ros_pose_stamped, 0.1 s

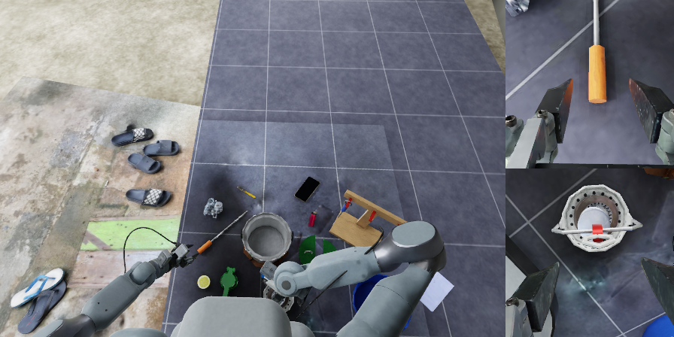R 204 -117 253, 0 0 -100, 84 -54 0, 69. L 384 271 94, 51 -47 -72, -71 -70 -5, 48. Camera 73 -28 1434, 49 3 -87, 4 -100 -1
right_pose: {position: {x: 0.2037, y: -0.1171, z: 0.2534}, orientation: {x: -0.877, y: -0.480, z: 0.002, w: 0.001}}
right_gripper: {position: 0.0691}
left_pose: {position: {x: 0.3836, y: 0.2707, z: 0.0938}, orientation: {x: 0.852, y: -0.369, z: 0.351, w: 0.122}}
left_gripper: {position: 0.0477}

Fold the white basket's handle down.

right_pose: {position: {x: 0.2043, y: -0.1188, z: 0.2521}, orientation: {x: -0.878, y: -0.479, z: 0.000, w: -0.001}}
right_gripper: {position: 0.0697}
left_pose: {position: {x: 0.3838, y: 0.2707, z: 0.0939}, orientation: {x: 0.852, y: -0.368, z: 0.351, w: 0.122}}
left_gripper: {position: 0.0481}
